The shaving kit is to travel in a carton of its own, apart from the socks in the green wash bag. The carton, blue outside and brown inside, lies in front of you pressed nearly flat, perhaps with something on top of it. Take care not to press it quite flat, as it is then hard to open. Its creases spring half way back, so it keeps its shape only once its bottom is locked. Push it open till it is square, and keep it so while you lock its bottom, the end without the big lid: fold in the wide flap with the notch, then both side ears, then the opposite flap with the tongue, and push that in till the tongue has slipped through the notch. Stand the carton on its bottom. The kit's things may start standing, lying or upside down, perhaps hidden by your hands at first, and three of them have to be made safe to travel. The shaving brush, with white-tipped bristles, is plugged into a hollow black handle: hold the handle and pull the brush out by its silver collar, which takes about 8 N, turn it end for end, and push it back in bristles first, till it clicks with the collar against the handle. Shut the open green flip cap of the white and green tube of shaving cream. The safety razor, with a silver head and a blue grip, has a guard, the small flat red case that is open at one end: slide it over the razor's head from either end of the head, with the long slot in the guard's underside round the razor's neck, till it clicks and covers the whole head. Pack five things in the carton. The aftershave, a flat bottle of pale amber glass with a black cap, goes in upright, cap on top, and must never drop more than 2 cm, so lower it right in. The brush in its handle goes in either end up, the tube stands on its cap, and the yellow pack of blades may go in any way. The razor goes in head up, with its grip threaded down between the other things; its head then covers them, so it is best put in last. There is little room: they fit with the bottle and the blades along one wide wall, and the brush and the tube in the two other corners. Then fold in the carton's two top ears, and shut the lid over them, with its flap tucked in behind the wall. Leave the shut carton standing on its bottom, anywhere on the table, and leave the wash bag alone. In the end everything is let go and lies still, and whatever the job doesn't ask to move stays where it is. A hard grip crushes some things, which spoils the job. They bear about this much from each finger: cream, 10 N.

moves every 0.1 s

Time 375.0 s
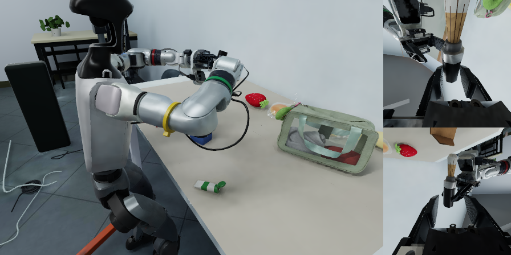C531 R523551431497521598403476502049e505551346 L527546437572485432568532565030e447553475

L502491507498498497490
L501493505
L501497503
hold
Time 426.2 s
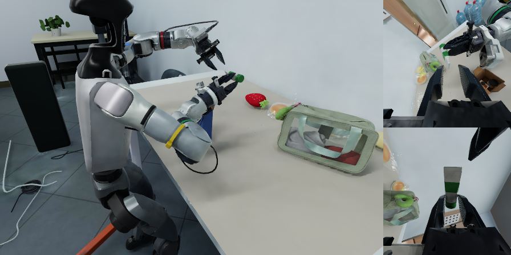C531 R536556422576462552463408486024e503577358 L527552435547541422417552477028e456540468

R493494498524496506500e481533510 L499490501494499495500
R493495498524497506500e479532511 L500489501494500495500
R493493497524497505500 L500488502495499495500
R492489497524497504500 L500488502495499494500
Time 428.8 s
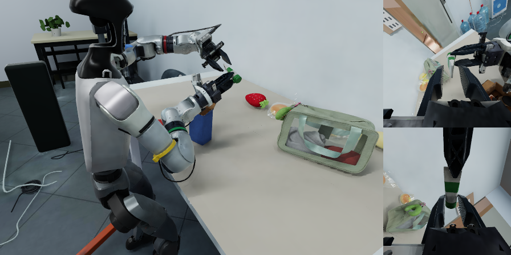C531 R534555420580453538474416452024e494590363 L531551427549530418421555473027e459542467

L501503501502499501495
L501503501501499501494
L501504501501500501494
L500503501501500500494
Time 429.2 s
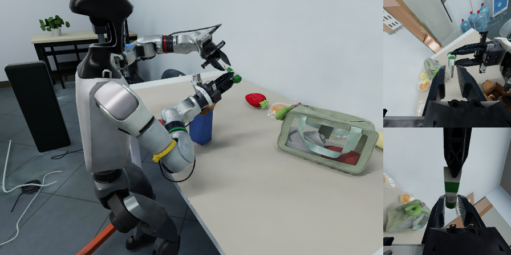C531 R534555420580453538474416452024e494590363 L532551427550531419421555473019e459541466

L500503501501500500494
L500502500500500500494
L500501500500500500494
L500500500500500500495
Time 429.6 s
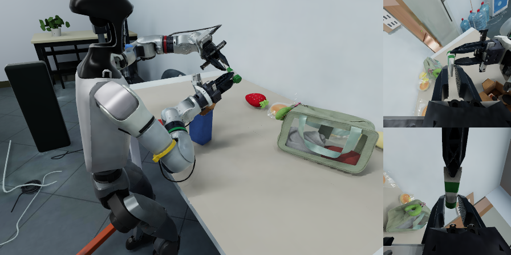C531 R534555420580453538474416452024e494590363 L532552428550531419421555473010e460542466

L500500500500500500495
hold
hold
hold
hold
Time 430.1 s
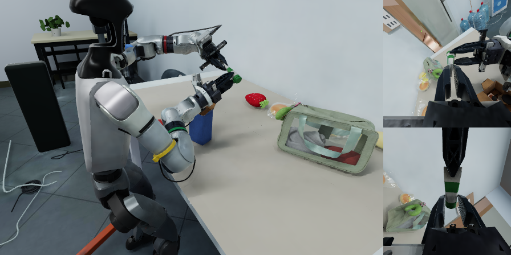C531 R534555420580453538474416452024e494590363 L531552428549532419421555473006e460542466

R500500501500500500520 L500500500500500500507
R500500501500500500520
R500500500500500500513
hold
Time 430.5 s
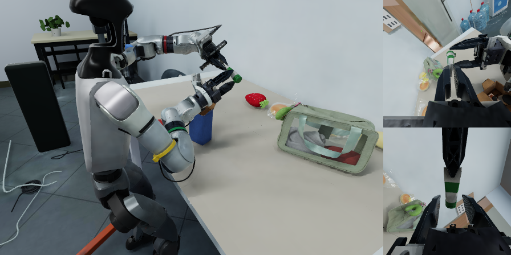C531 R534555420580453538474417451043e494590363 L532552428550531419421555473006e460542466

hold
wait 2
R488507494
R476514489
R467518484
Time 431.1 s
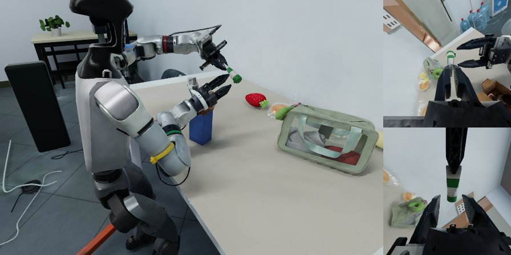C531 R529558418580454538474416452043e491592361 L531552428549531419421555473006e460542466

R474511488
R492506492501497502500e486508487 L500500501507503500500
R507502494501494505500e491503484 L500501503514505500500
R514501494501492507500 L501501505520507499500
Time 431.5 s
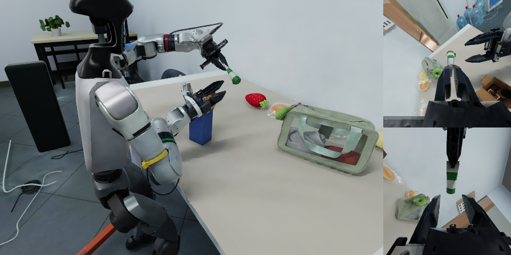C531 R527561414580456540478415451043e487594356 L531552428545539420420557482006e461540464

R515501495502491509500 L500503507521507499500
R516504496502491511500 L500504507521508499500
R516504496502492511500 L499504507521507499500
R516504496502492510500 L497504506522507499500
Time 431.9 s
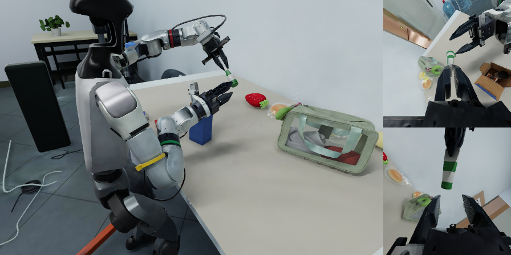C531 R532561412581464546491414449043e487592350 L531553428538557427420560505006e466538459

R516504496502492510500 L496505507522507499500
R516504495501491510500 L495507505522508500500
R516504495501491510500 L494507505522507500500
R516504495501492510500 L492506505522507499500
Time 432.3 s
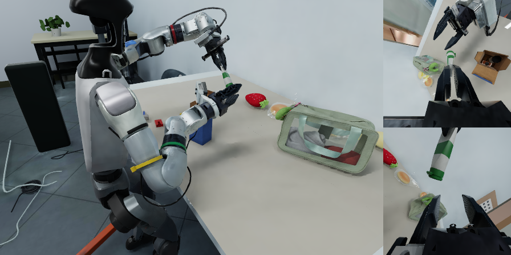C531 R538563410579471554504414448043e487590345 L529554429532573440422556528006e468535454

R516504495502492511500 L491507505523507499500
R516504495502492510500 L490509503523508500500
R516505494502492510500 L489509503523507501500
R515504494502492510500 L488508502522507501500
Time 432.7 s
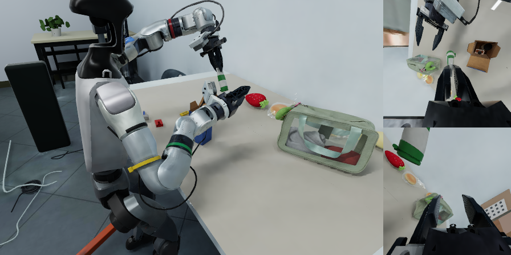C531 R543564408577479560517416449043e487588342 L525556429528586458427547549006e467530452

R514504494502493511500 L488508502522507500500
R512503495502493510500 L488508501522507500500
R511504495502493510500 L487509501522507500500
R507503496502492510500 L485510501522507500500
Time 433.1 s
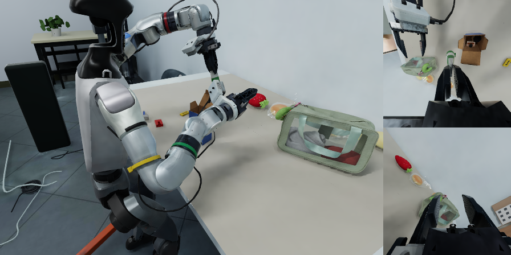C531 R547565407573487567531419450043e488586340 L521557428525594478434533567006e464525451

R504503497502492510500 L484512501522507500500
R499502499502492510500 L483514500522507500500
R496502500502493510500 L482516499522507500500
R492502502502493510500 L482516500521506500500e488483491
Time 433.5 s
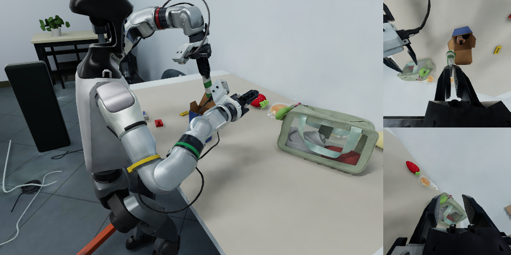C531 R547566407568493573543423453043e488584338 L514561426525597500442515580006e460520450

R491502502501494508500 L485515501518505500500e490485489
R491501502501495507500 L487514503515503501500
R495501500501497505500 L493512504509501501500
R495500500501498505500 L495509503507500500500
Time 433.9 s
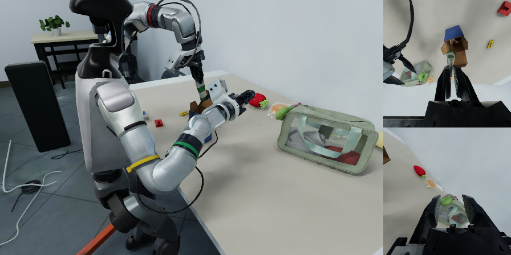C531 R544567408565497576550426455043e488584338 L509564425525596513447503585006e458515447

R496501500501498504500 L496507503507500500500
R495501500501498504500 L495506502508501500500
R496501500501497504500 L495507502508501500500
R495500501501497504500 L495506503507501499500
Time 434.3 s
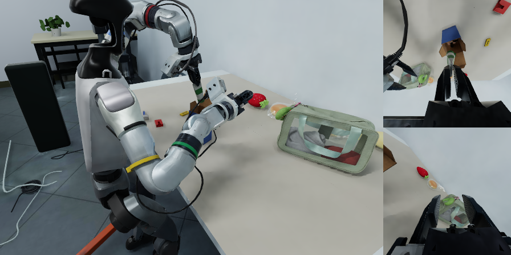C531 R543567409563499578554428456043e487584337 L507566424525595519449496586006e457514445

R496500501501497504500 L495507503507501499500
R496500500501498503500 L498505504505500499500
L500503505503499500500
L502502505
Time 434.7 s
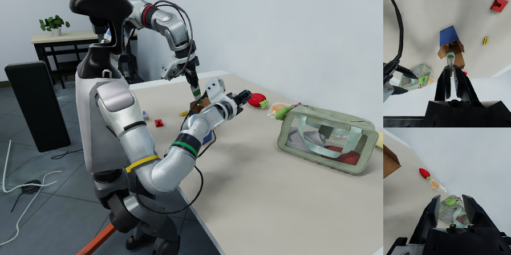C531 R541567409561500579556429457043e487584337 L506567424526594523451492587006e457513445

L502501504
L502501504
L503501504
L502501504
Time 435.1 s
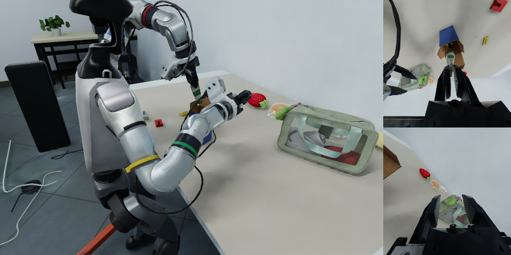C531 R541567409561500579557430456043e487584337 L506567425526594524451492587006e457513444

L502500503
L501500502
hold
hold
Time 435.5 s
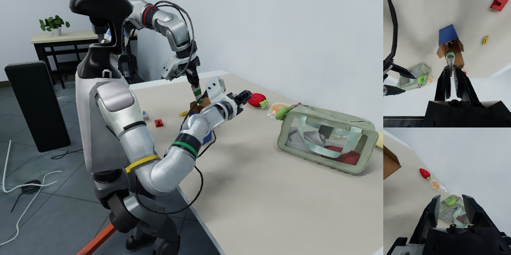C531 R541567409561500579557430456043e487584337 L506567425526594524450492586006e457514445

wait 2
L502507501498499501500
L504514502495499503500
L505518503493499504500
L506518503492500504500
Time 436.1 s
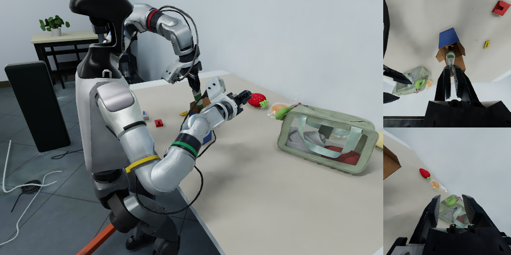C531 R541567409561500579557430456043e487584337 L507572426521596519449494586006e459516446

L506516502492500503500
L506515502493500503500
L505514501493500504500
L505513501493500504500
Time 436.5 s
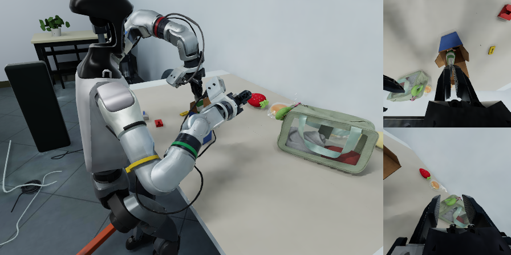C531 R541567409561500579557430456043e487584337 L509579428516598511448499585006e462521449

L504512500493501504500
L504511499494501504500
L504512499494501504500
L504512498494501504500
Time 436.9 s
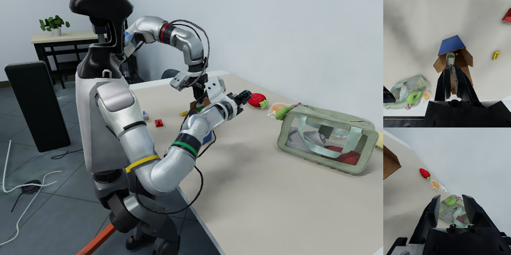C531 R541567409561500579557430456043e487584337 L510584429510599504448503585006e465525451

L503514499494501503500
L503516499495502503500
L501520499496502504500
L497525500497502506500
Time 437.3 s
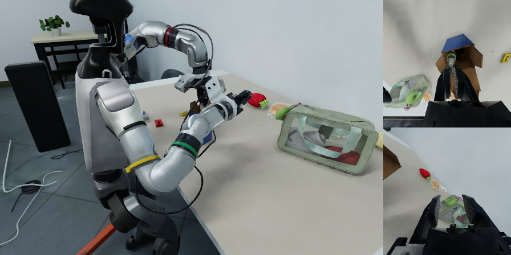C531 R541567409561500579557430456043e487584337 L514586428512599495447510584007e467529452

L494529501498502507500
L492533502499502507500e508521505
L490530501500502507507
L500500500500500500500
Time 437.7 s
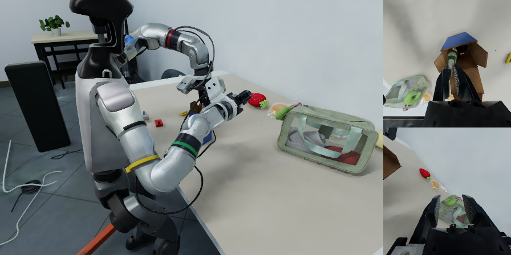C531 R541567409561500579557430456043e487584337 L515588429513599494447512584010e467530452

L500500500500500500500
L496498502501500502507
L496499499
L497499499
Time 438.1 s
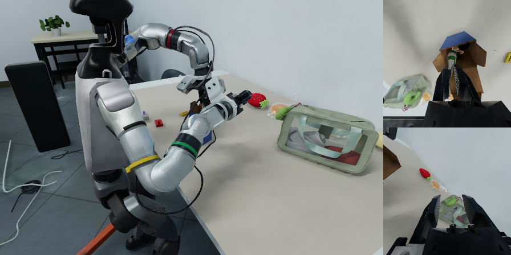C531 R541567409561500579557430456043e487584337 L515588430513599495447511584009e467530452

L498499498
L498499498
L498500498
L497491497500501500500
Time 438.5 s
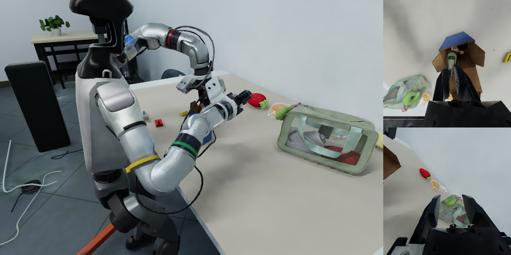C531 R541567409561500579557430456043e487584337 L515587430512599495447510584009e467529452

L495483496502501500500
L489476493507501497500
L483473489512501495500
L480472489515501494500
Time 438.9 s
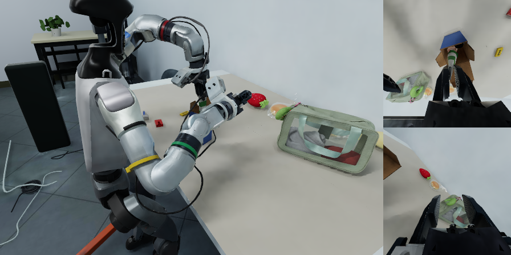C531 R541567409561500579557430456043e487584337 L511579428516598506449503586009e463523450

L480475490516501494500
L484473494515500493500
L487471495515500492500
L493480497509500494500
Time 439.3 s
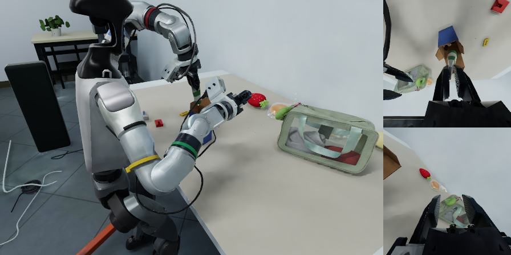C531 R541567409561500579557430456043e487584337 L506569426525594524450492586009e457514445

L497492498504500497500
hold
hold
hold
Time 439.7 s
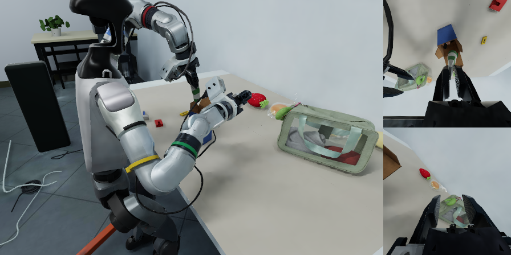C531 R541567409561500579557430456043e487584337 L506568426526593526449491586009e457513444

L503505500495501500500
L505512501491501501500
L507517502488501501500
L508517502488501500500
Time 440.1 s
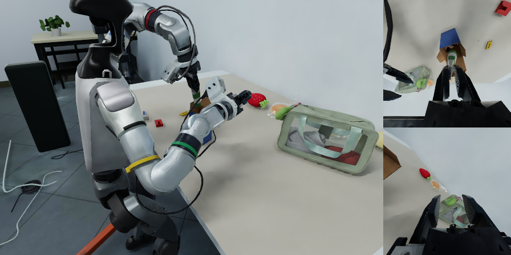C531 R541567409561500579557430456043e487584337 L507572426524596516450499586009e458516448

L508516503489501500500
L508516503489501500500
L508517502491501501500
L507517502492500502500
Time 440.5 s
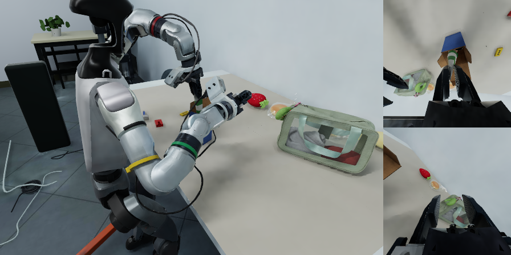C531 R541567409561500579557430456043e487584337 L509579427522597503450509586009e460520452

L507517501493500503500
L506518501493501504500
L505519500494501503500
L504519500495501502500
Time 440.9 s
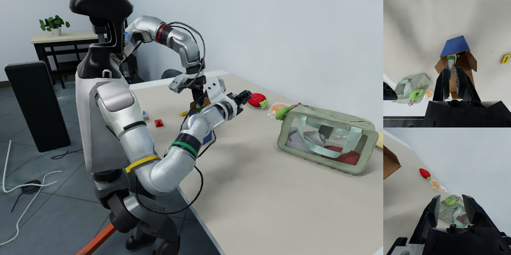C531 R541567409561500579557430456043e487584337 L510586428518598495448513585009e463525454

L503519500496501502500
L503521500497501502500
L500524501498501503500
L502520501e506516505
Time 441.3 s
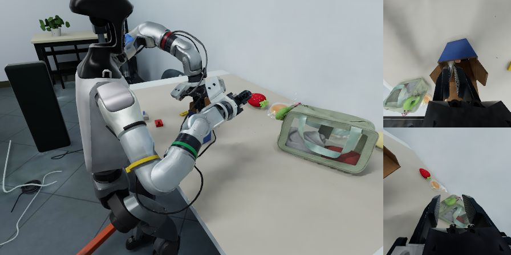C531 R541567409561500579557430456043e487584337 L511594428514599492448515584009e465530455

L502512500e504511504
L502509498
L502507498
L501510497
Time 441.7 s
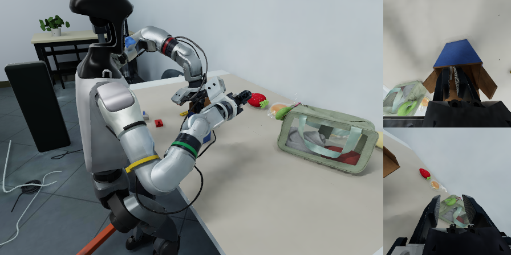C531 R541567409561500579557430456043e487584337 L511598428514599492448515584009e466533456

L500506497
L500506498
L500506498
L500508498
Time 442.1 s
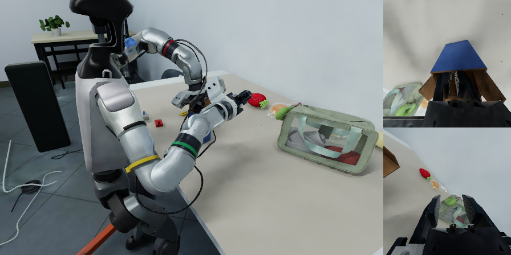C531 R541567409561500579557430456043e487584337 L511601428514599492448515584009e467534456

L500508497
L500507497
L499505498
L499502498
